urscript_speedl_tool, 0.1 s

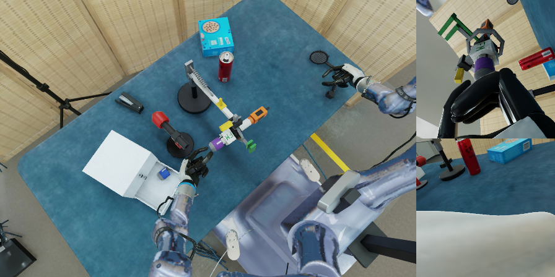R 475 837 512, -93 31 21, 31 31 90, 37, tips -25 91 117, -43 119 139, -31 76 72, -48 78 65, -63 79 55. L 2 771 193, 54 -28 79, -31 81 50, 46, tips 12 90 121, 31 126 141, 29 79 84, 44 75 72, 59 76 62. Camera 920, 0 96 30, 100 0 0

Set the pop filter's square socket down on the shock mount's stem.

speedl(in_tool([-0.052, 0.255, -0.070, -0.71, -0.33, -0.70]), a=5) # right
rq_move(173) # right
set_thumb([0.000, 0.000, 0.000]) # right
set_index([0.000, 0.000, 0.000]) # right
set_middle([0.000, 0.000, 0.000]) # right
set_ring([0.000, 0.000, 0.000]) # right
set_little([0.000, 0.000, 0.000]) # right
speedl(in_tool([0.009, -0.010, 0.014, 0.04, 0.01, -0.01]), a=5) # left
rq_move(124) # left
set_thumb([0.000, 0.000, 0.000]) # left
set_index([0.000, 0.000, 0.000]) # left
set_middle([0.000, 0.000, 0.000]) # left
set_ring([0.000, 0.000, 0.000]) # left
set_little([0.000, 0.000, 0.000]) # left
